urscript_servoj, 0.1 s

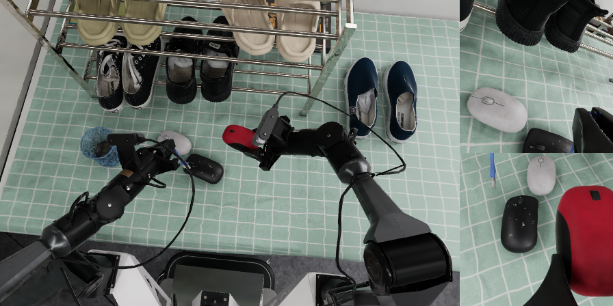R joints 17 101 -63 59 47 -92, 337 -58 137, 17 69 -70, 95 -31 -8, 54. L joints -33 67 -28 -60 -10 22, 298 140 172, 77 -34 -54, -10 -90 43, 6. Camera 75 -18 869, 30 2 -95, 10 -100 1
servoj([0.2946, 1.7714, -1.0975, 1.0226, 0.8272, -1.6020]) # right
rq_move(116) # right
servoj([-0.5736, 1.1767, -0.4880, -1.0398, -0.1698, 0.3913]) # left
rq_move(240) # left

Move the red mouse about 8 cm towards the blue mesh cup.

servoj([0.2763, 1.8957, -1.2257, 0.8719, 0.8738, -1.5909]) # right
rq_move(218) # right
servoj([-0.3100, 1.1754, -0.5899, -0.9515, 0.1217, 0.5826]) # left
rq_move(255) # left
